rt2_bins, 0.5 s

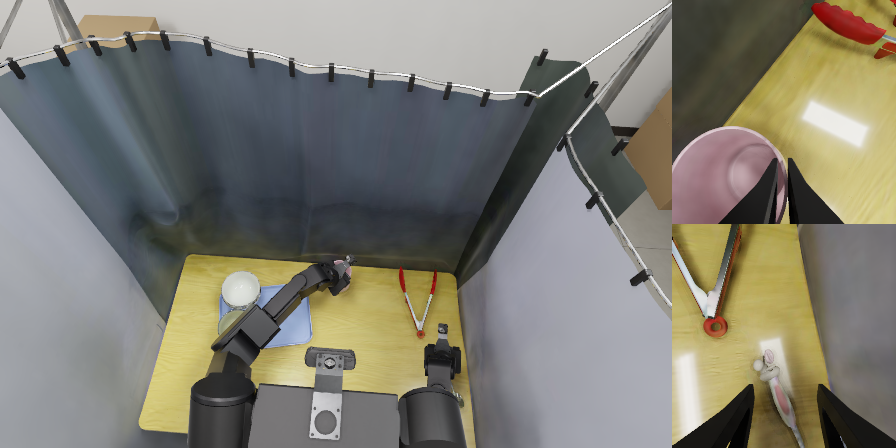R 290 -342 104, 57 -30 -76, -14 -95 28, 45. L 515 -30 100, 40 -54 -74, -82 -57 -3, 7. Camera -137 -8 1357, 57 2 -82, 7 -100 2

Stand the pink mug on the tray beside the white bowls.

0 128 128 128 128 128 128 142 127 128 129 127 130 128 255
